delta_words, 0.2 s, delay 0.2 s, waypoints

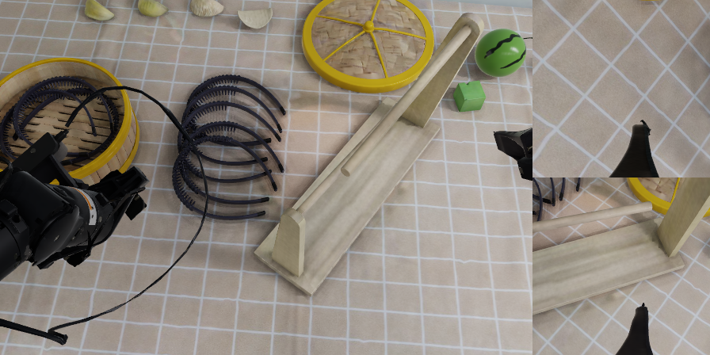R 284 541 381, -38 69 62, 84 -3 55, 57. L -184 637 317, 6 90 43, 76 -32 56, 53. Camera 753, 0 86 50, 100 0 0

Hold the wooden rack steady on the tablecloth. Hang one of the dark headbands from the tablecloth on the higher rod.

R left 1 up 8 away 60 tipaway 1 ccw 11 tipleft 2 close 7 L right 43 down 10 away 29 tipnear 11 ccw 11 close 32
